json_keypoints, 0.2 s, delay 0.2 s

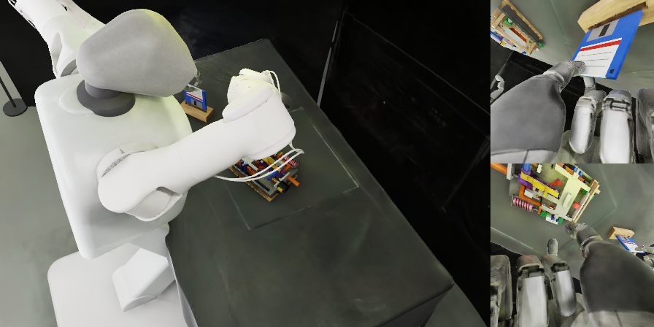R 427 5 212, -7 -8 -99, -100 -5 8, 24, tips -48 -79 197, -45 -110 197, -27 -77 97, -8 -80 92, 11 -86 81. L 334 330 122, 33 -35 -87, 77 63 4, 4, tips -42 87 190, -44 98 189, -27 78 99, -5 79 94, 13 85 84. Camera -59 -776 1223, 29 53 -80, 89 -46 1
{"right": {"points": [436.1, 14.6, 331.0, 449.4, 6.1, 210.0, 405.2, 3.8, 213.4], "thumb": [-48.4, -78.9, 197.5], "index": [-44.9, -110.1, 196.8], "middle": [-27.2, -76.9, 96.7], "ring": [-7.6, -79.5, 91.6], "little": [11.3, -86.4, 81.4]}, "left": {"points": [293.4, 372.7, 226.7, 342.8, 337.8, 122.4, 324.3, 322.6, 121.5], "thumb": [-41.6, 86.5, 189.8], "index": [-43.7, 98.3, 188.8], "middle": [-26.6, 77.8, 98.5], "ring": [-5.4, 79.4, 93.7], "little": [12.5, 85.4, 84.2]}}

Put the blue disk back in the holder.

{"right": {"points": [436.0, 14.7, 331.0, 450.7, 6.3, 209.9, 403.7, 3.8, 213.5], "thumb": [-48.0, -79.8, 197.1], "index": [-44.8, -109.7, 196.7], "ring": [-7.5, -79.5, 91.7]}, "left": {"points": [293.7, 372.9, 221.7, 341.6, 336.8, 117.3, 326.1, 324.1, 116.5], "thumb": [-41.8, 86.3, 190.0], "index": [-43.7, 98.4, 188.9]}}
